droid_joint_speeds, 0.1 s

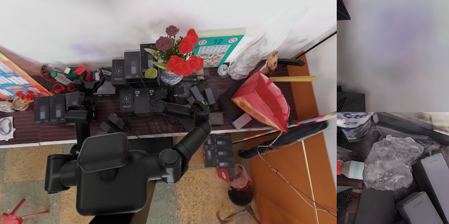R joints 125 -135 -87 -106 -139 -69 -70, 440 -292 66, 24 -32 -92, -97 -10 -22, 56. L joints -1 12 0 -118 13 37 -2, 587 229 255, 96 -13 -26, -14 -99 -1, 103. Camera 121 -226 1216, 15 -1 -99, -8 -100 0

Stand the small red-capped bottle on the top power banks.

[0.19, -0.10, -0.15, 0.37, -0.17, 0.24, 0.32, 0.46, 0.00, 0.00, 0.00, 0.00, 0.00, 0.00, 0.00, 0.00]
